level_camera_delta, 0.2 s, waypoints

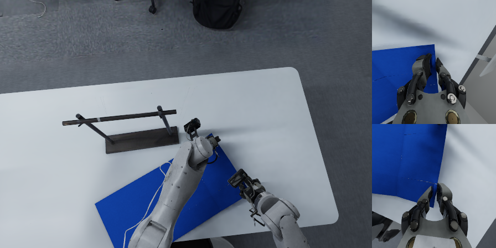R 226 1046 119, -30 78 55, 74 -17 65, 10. L 122 1066 292, 36 85 40, 77 -51 39, 9. Camera 1147, 0 94 33, 100 0 0

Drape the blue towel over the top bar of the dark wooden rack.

R503497503500500499490 L500498502501499499491
